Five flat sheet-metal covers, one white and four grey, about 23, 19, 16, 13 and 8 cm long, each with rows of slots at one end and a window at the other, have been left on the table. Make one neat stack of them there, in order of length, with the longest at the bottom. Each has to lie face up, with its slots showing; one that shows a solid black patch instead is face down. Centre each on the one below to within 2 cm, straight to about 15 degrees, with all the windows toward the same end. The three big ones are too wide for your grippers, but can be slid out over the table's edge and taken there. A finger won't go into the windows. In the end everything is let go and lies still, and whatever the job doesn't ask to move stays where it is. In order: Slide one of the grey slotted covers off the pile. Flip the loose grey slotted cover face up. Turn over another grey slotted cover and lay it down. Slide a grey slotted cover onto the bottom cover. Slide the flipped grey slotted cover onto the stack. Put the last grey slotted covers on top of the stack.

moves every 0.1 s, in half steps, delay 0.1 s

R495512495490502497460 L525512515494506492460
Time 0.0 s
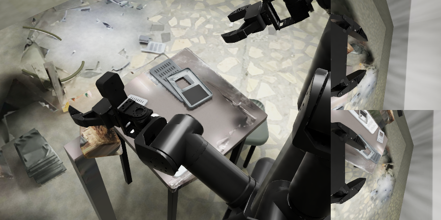C553 R544670462425561526534500594094e658656426 L441668394425527560562497578095e558665313

R489524487479506494460 L549526527488514482460
R487520493481508495460 L550518532490514483460e473494476
R486518492481508495460e457514514 L546516531490514485460e465492474
R486524490477508494472e472506536 L553522533486516484471
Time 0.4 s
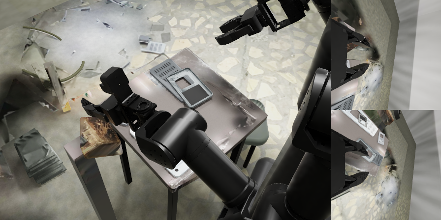C553 R542674459428567521536510593053e648661422 L450673399433539563567495574054e556664311

R492526500479508492481 L548518531490514485481
R491528502480508491492 L548516531490514485491
R488528491477508492500e469506515 L553522533488516482500e465492505
R487526493481508493500e485502519 L547516533491514485500e466492503
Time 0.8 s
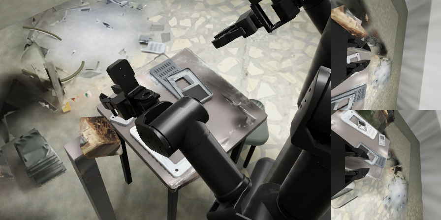C553 R541678457432572515541520589030e643662427 L459678403444551565573493568031e551663311

R488526489481508493500 L543518526489514487500
R487528486478508490500 L554526531486516482500
R487526488480506491500e503492536 L546520531490514483500
R487526488482506491500e513488545 L547518533490514483500
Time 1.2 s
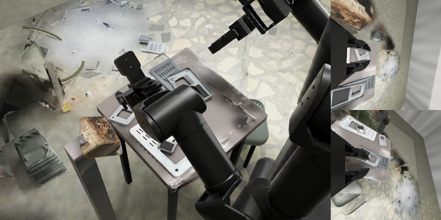C553 R538684454438578507548531582030e639662430 L471684410460564566579488560031e545662314

R491530487482508489500 L553526533488514482500e464488526
R490526485482508489500 L547520533490514485500e466488520
R489524487482508489500e501490535 L541524523488514484500
R487528486480510489500e503488542 L552524530489516480500
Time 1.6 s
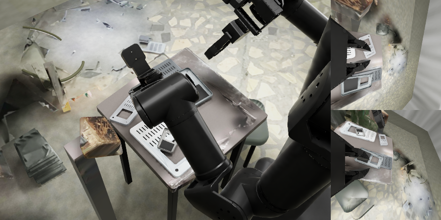C553 R536689452444583500555538574030e639661436 L481689416475573563583483553031e539660319

R491526487484508490500 L550522532490514483500
R490526485484508490500 L543524526488512484500
R487526486483510487500e489492528 L551528528486516482500
R489524487482508489500e495488536 L541524525490514485500
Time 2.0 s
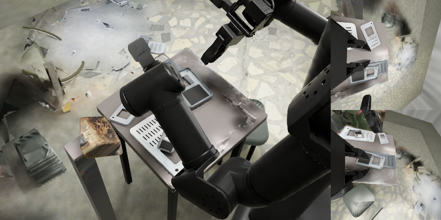C553 R534694449450586493563542565030e638660441 L493693422492580559585475546031e532656325

R492526490485508488500 L541526525490514485500
R489526487485508488500 L549526527488514482500
R487522486485508488500e484494521 L545524526490514483500
R492512492491506494500e499488529 L523514514494508490500
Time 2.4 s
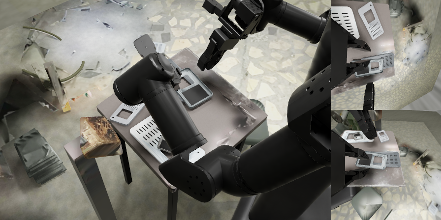C553 R532699447457589485571544556030e636659445 L502699428508584553586467539031e526652330

R497512497495504495500 L518510511493506494500
R496512493493504494500 L523510514494506492500e473478509
R495512495493504494500 L523510514496508493500e471476507
R493508494493504496500e498488524 L511514505495506495500
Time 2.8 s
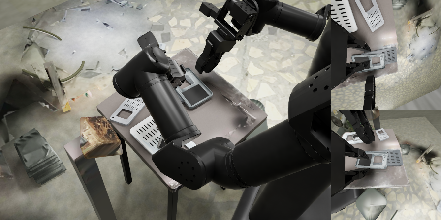C553 R531702446460590482574543551030e635658448 L508701431516585550586463536031e522648333

R495506495495504497500e500486531 L511510507495504495500
R498506499499502496500 L511506507
R497506495497500497500 L511504507499504498500e476480498
R496506499497502497500 L511506505497504495500e469474494
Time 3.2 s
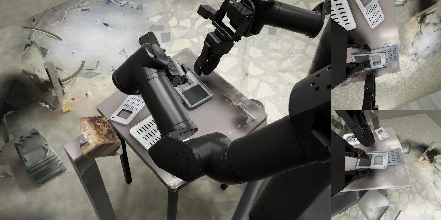C553 R530703445462590480577543548030e635656452 L510702433520586547585461534031e520646335

R497506497497502497500e500488523 L502510499494504498500
R497504495e501484529 L507506504
L505502503
Le488490497
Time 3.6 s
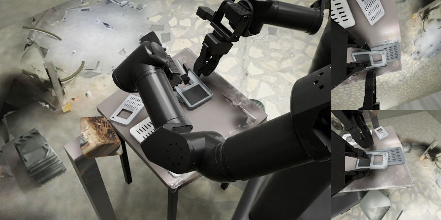C553 R530704444463591479578542546030e634654455 L512703433523586545585460533031e516643335

Le489490495
L495502497
hold
hold
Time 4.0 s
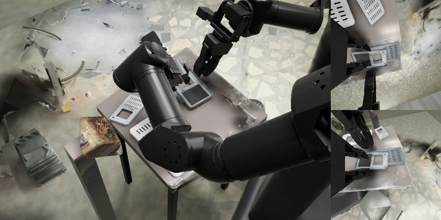C553 R530704444463591479578542547030e634654455 L512703433523586545585460533031e515642335

hold
R501524502498498499500 L498524501
R501546504 L498546506
R506542508501498496500 L502538501
R503526503 L502522499e485488494
R500520500 L500518500e483484493
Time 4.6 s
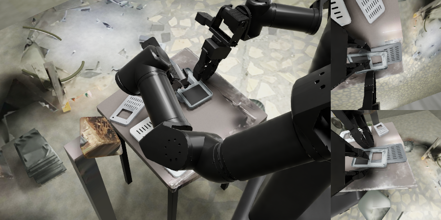C553 R530710445464591478577542547030e634654455 L512709434523586546585460533031e515642335

R497516495e495498505 L501516498
R490506489e490498506 L511506505
R487502493 L516500510
R487500493 L516498508
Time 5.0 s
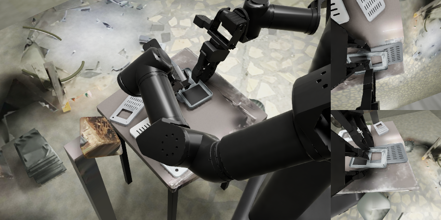C553 R529712444464591478577542548030e633654456 L513711434522586545586460533031e514640334

R491494494 L513490507e490490497
R495486495 L513482505e486486496
R494472492 L512472503
R493462494 L511464505
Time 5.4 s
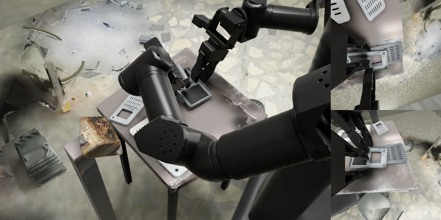C553 R528712444465591479578541548030e632654456 L513711435521587545586461534031e513639334

R493472496 L511474507
R493486496e499494510 L511486507
R495494495e500494508 L513494505
R495496495 L513494505
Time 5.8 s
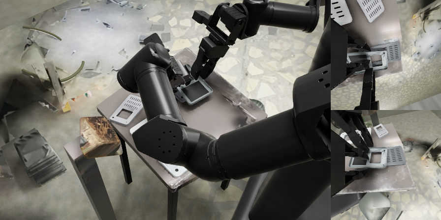C553 R528707444465591479578541548030e632653457 L513707435521587545586462534031e512638334

R495496495 L513494505
R495496495 L513494505
R495496495 L513494505
R495496495 L513494505
R523496492498496501500 L543494501501498496500
R551494488498494501500 L573492498501494496500
R558498491 L579496498503494495500
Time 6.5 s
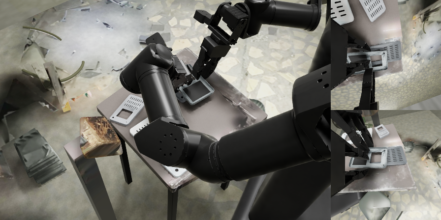C553 R531707444465591478577541549030e635652458 L516706434519588544585463537031e514640333

R557498488499494502500 L581496499503496495500
R562496485498492501500 L585492498503496495500
R557498488498492501500 L581492499503496495500e526526478
R557500486498494501500e555472510 L582496497503496495500e527524476
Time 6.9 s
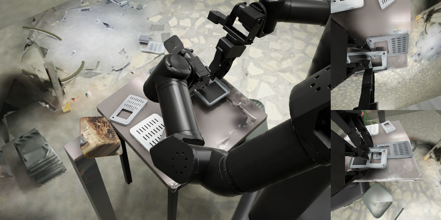C553 R543707443466591477575541552030e646648459 L529707433517587546583462541031e520648328

R566502486498492501500 L588498494503496495500
R560504485498492499500 L584500495503498495500
R555504486500494500500 L580500496502498494500
R554504485499494502500 L575500497501498496500
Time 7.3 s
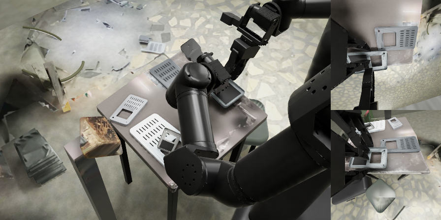C553 R555708442467591475573541555030e656643461 L541707431515587547581462545031e526653324

R551504487498494499500 L575500499503498495500
R536502489498494499500 L560498501503498495500
R528506489 L549502503
R521510489 L543504503
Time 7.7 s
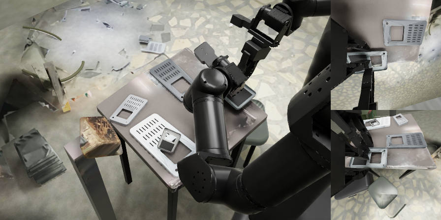C553 R564709441468591475571541557030e663638461 L550709430514587547579462547031e532656322

R520510489498496501500 L541504502e505504495
R515506491 L536502505503500495500e503502497
R506506491 L528502505
R503510490 L521504506
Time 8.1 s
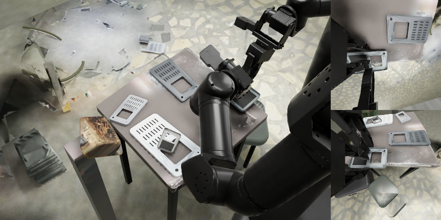C553 R567711441468591475570541559031e666636461 L554711430513587547579462548031e533657321

R501512490 L519506505
R499512489 L517508505
R499510489 L517506505
R497506489 L515500504
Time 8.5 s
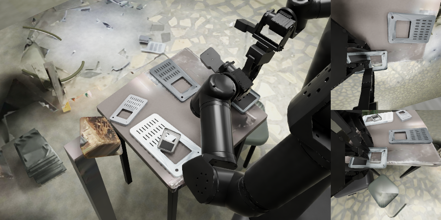C553 R568714441468591475570541559031e666637460 L554713430514587548579461548031e534657321

R497500489 L515496504
R497498489 L515496504
R497498489 L515496504
R497498489 L515494504
R497498489 L515494504
R497498489 L515496504
R497498489 L515496504
R503500495496500501504 L510496501
R508500500 L505498495
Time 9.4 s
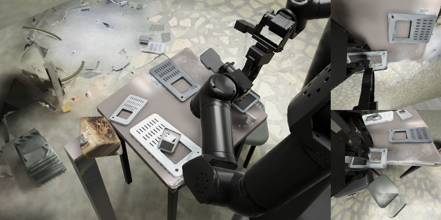C553 R568714441468591474570541559031e666637460 L554714430514587548579461548031e534657320

R514492504 L502492492
R514486508 L496486493
R512474509497500503500 L490468491
R512468509494500509500 L486454490
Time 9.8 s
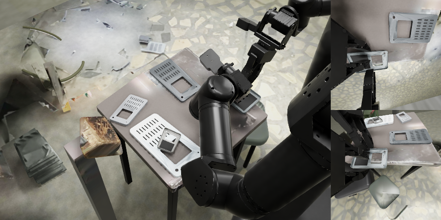C553 R569711441467590472569544557034e668635461 L555712428516586548578459547031e532657318

R512484509490500514500 L476450475
R513502507485500517500 L468456456
R514512510486502515500 L465462452
R512510509492502506500 L482476473
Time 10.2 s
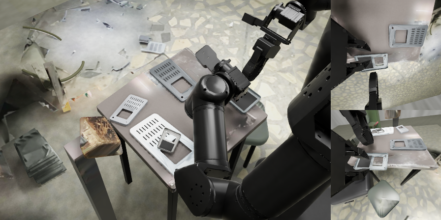C553 R570708441458583464563555554034e671631461 L551704423516586548578459547031e530655314

R511510507489502512500 L494490492
R508510508479500524500
R515516512477502525500
R515514514477504525500
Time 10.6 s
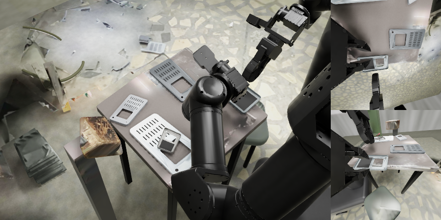C553 R570708442445570454553571546034e674631458 L549701419516586548579459547031e528653311

R516514510474502526500
R515516512475502524500
R512516511477502525500
R512514509477502525500
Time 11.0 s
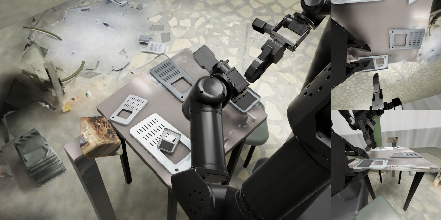C553 R572709444433548443536588531034e673633456 L549701419516586548579459547031e528653311

R510514509477502525500
R510516511476502527500
R510516509474502526500
R511518507475502524500
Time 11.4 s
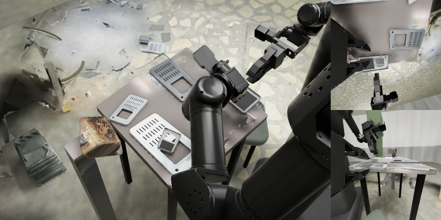C553 R574710445425521437516598514034e668638457 L549701419516586548579459547031e528653311

R503520503483502516500
R498522499492500508500
R494518498495500505500
R495518497495502505500
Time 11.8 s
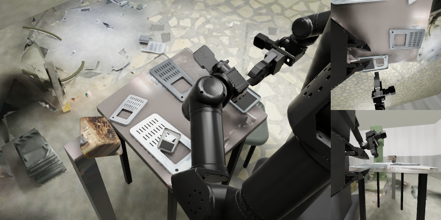C553 R574712446423505436504600503034e661643457 L549701419516586548579459547031e528653311

R497516495495502505500
R497516495495500503500
R498512499
R500508500
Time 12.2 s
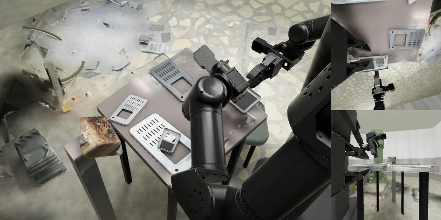C553 R573714445423500436500600500034e658646456 L549701419516586548579459547031e528653311

R502506501
R502504501
R502504501
R502504499
R502504499
R502504501
R502504501
R502504499
R502504499
R502504501
R502504501
R502504499
R502504499
R502504499
R502504499
R502504499
R500504500
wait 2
R490504491
R482504483
R480500480
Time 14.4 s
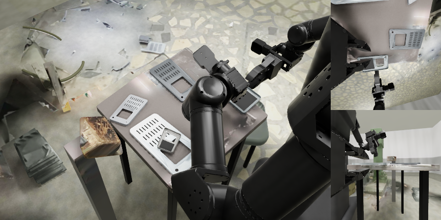C553 R572716444423501436501600500034e657646456 L549701419516586548579459547031e528653311

R487498488
R490500491
R488500491
R487498488
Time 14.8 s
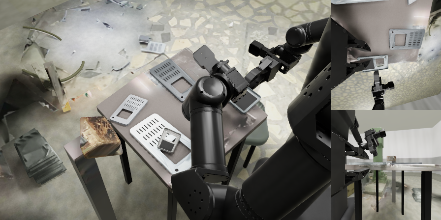C553 R570716442423501436501600500034e656647455 L549701419516586548579459547031e528653311

R488498491
R490498491
R488498491
R490498491
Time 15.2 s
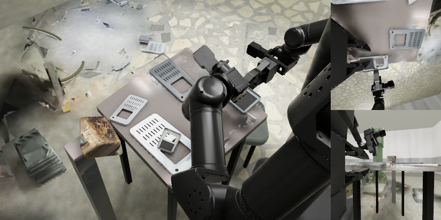C553 R568716440423501436501600500034e656648454 L549701419516586548579459547031e528653311

R495498495
hold
hold
hold
R501500498499500502465 L492494483508494492500
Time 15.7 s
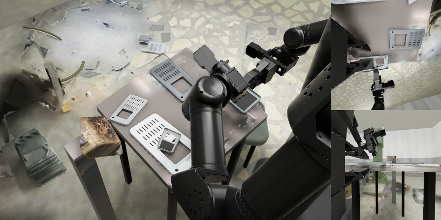C553 R567716439423500436501600500034e655648454 L549701419516586548579459547031e528653309

R500500500499500502465 L486488467517488482500
R500500500500500500474 L476488457518486478500
R499500502502500501492 L480486458518486478500
R499500502502500501492 L478486457518486478500
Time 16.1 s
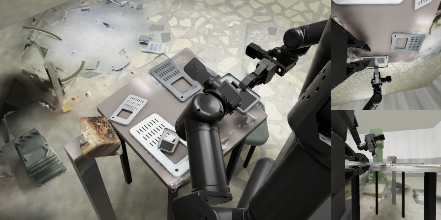C553 R567715439423500436500600500008e655648453 L546698413523577559569444546031e530651296

R501500502500502500492 L481486456518486478500
R501492502 L478486457517486475500
R502486501 L480486458517488475500
R501468502509498506492 L478488457517490475500
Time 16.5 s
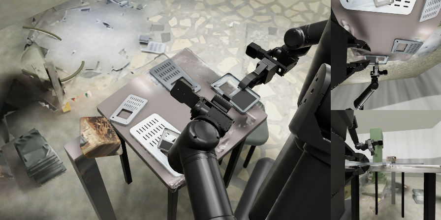C553 R566715439422500437500600499008e657648453 L543694405529563571553427543031e532644281

R501456502517498513492 L478490457515490475500
R496442499525500521492 L484498473506492485500
R492436492529500524492 L492504490
R486432484531500525492
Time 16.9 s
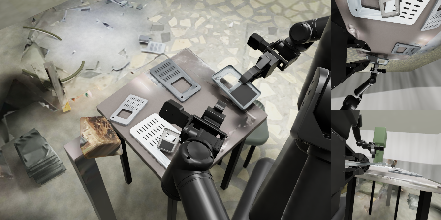C553 R566707439423500437491599510008e663644453 L539693399533553578541418539031e534639273

R480432480530500527492
R477432475530498527492e533488476
R477432477530500527492e529490475
R485454488549502542492
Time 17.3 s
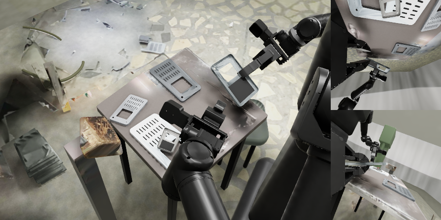C553 R561692435423500436472590534008e671641449 L539693399533553578541418539031e534639273

R497484495566500555492
R503498497569500560492
R502502499569500560492
R500502500569500560492
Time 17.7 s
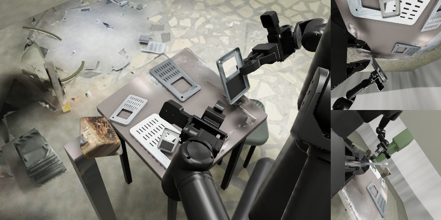C553 R560689433423500436444547568008e672643440 L539693399533553578541418539031e534639273

R498500501571502560492
R499504504572502558492
R500504506572502558492
R497502510571502560492
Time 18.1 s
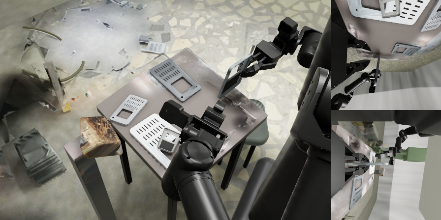C553 R560688432423500436437480575008e664652432 L539693399533553578541418539031e534639273

R496504509571502560492
R496504509573502561492
R498498508570502549492
R492500514540504535492
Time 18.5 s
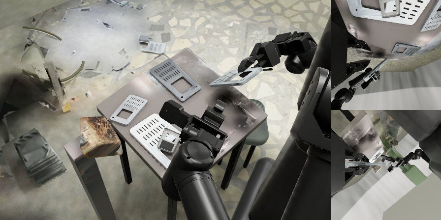C553 R560689432424502435457424549008e649659432 L539693399533553578541417539031e534639273

R514520526531502533492e542452608
R533554525534496536492e537452603
R547578533543496542492e539448597
R560594547550496546492e539444597
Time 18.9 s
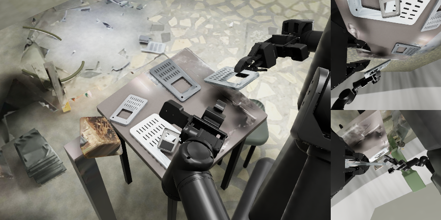C553 R558689432422502438467414539008e651657438 L539693399533553578541417539031e534639273

R564582546547494543492e534450583
R574582542551490549492e529456572
R573574536553486549492e521464555
R568562524548484546492e512474540
